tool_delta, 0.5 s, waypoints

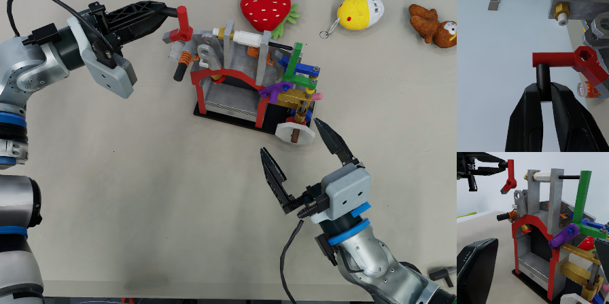R 85 465 196, -47 -11 87, 88 -4 47, 81. L -90 393 343, 87 2 49, 0 100 -3, 10. Camera 663, 0 93 36, 100 0 0

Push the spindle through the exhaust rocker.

R500500500500500500501 L511498512503504504490
